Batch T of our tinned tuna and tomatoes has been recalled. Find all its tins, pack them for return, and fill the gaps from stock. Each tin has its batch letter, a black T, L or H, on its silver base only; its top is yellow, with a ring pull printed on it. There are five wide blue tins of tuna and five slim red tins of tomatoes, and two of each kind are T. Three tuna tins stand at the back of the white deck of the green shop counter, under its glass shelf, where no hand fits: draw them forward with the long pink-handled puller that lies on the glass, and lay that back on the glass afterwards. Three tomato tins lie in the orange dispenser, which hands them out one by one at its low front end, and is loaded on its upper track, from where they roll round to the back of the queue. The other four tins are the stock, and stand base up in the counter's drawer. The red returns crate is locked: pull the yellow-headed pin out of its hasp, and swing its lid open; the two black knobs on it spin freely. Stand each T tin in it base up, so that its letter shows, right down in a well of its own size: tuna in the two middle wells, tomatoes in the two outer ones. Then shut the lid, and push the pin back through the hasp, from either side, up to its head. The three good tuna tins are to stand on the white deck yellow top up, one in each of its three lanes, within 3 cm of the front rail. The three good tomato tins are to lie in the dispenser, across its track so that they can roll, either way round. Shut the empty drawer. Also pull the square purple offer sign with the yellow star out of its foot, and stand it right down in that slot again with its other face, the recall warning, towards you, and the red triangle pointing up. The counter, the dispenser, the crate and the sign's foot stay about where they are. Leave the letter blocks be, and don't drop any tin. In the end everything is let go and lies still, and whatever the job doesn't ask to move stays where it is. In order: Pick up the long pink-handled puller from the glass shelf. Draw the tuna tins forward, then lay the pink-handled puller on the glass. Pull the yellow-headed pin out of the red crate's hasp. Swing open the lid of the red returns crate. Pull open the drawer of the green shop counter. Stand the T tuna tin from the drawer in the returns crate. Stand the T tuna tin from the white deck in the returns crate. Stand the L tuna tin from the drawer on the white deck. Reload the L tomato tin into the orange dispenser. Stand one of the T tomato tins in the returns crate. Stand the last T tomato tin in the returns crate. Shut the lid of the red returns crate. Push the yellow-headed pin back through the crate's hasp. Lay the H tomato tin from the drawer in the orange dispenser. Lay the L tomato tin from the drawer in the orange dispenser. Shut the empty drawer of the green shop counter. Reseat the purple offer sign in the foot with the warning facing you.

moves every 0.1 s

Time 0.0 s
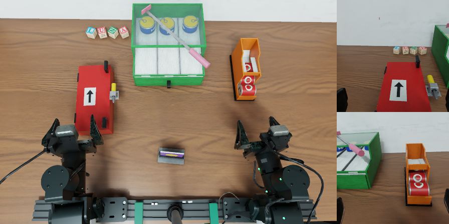C572 R566649290487511599599499513094 L438648291487509599599504513094

R490478510499495495500
R480457520498490491500
R469444536494485488460
R462440546494481488460
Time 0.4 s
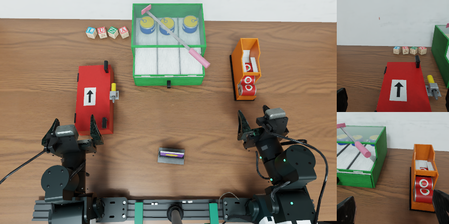C572 R561642298480524595597493522064 L438648291487509599599504513094

R459455555492479488468
R458465559492479489485
R457476561493479490494
R456482562494479492500
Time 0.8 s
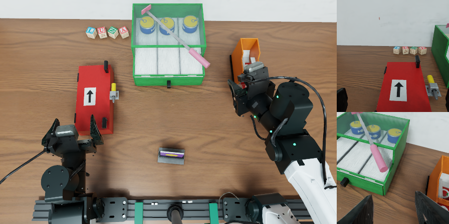C572 R549637320466543583590489543041 L438648291487509599599504513094

R456490562495479493500
R456498561495479494500
R455507558495480495500
R455512556495480495500
